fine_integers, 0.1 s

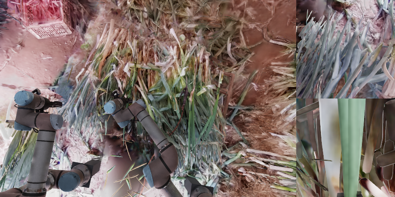R 619 208 452, 38 -22 -90, -6 96 -26, 16. L 451 631 720, -1 0 -100, -26 97 1, 88. Camera 405 5 1937, 16 3 -99, 17 -99 0
61884,20827,45179,-1494,27399,-3462,1577,45082,63104,71982,4080,-31064,-75,8760

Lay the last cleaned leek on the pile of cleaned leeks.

62043,17372,54253,-1379,26813,-3404,27,45067,63116,71983,4073,-31072,-66,8731
